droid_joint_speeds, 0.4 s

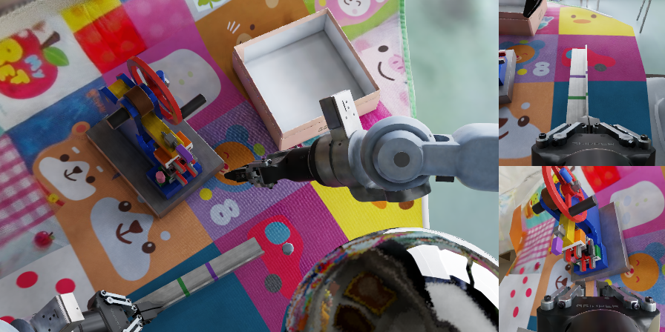R joints -16 25 -40 127 116 -16 32, 409 -44 130, 45 59 -67, 24 -80 -55, 17. L joints 31 -7 35 -121 -35 9 35, 273 136 67, 7 -69 -72, -99 -11 1, 3. Camera 33 93 1113, 35 -15 -92, -40 -92 0

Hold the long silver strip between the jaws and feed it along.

[-0.06, -0.22, 0.06, -0.08, 0.22, -0.09, -0.44, 0.84, -0.15, -0.29, -0.08, 0.08, -0.06, 0.32, 0.04, 1.00]
